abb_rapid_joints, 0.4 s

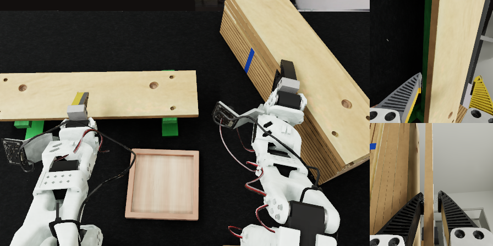R joints 11 -7 60 -52 0, 280 -173 164, 98 -19 0, -1 -7 100, 8. L joints -11 -34 67 9 3, 228 138 84, 74 7 -67, 67 6 74, 46. Camera -13 -6 573, 43 -3 -90, 0 -100 3
T_ROB_R: MoveAbsJ [10.5,-6.7,59.6,-52.1,-0.3], vmax, fine, tool0;
T_ROB_R: g_MoveTo 8.1;
T_ROB_L: MoveAbsJ [-10.8,-33.6,66.9,9.1,2.5], vmax, fine, tool0;
T_ROB_L: g_MoveTo 46.2;

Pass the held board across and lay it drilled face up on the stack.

T_ROB_R: MoveAbsJ [10.6,1.2,60.1,-56.0,-0.9], vmax, fine, tool0;
T_ROB_R: g_MoveTo 0.0;
T_ROB_L: MoveAbsJ [-10.8,-5.5,73.9,-38.5,2.5], vmax, fine, tool0;
T_ROB_L: g_MoveTo 34.9;
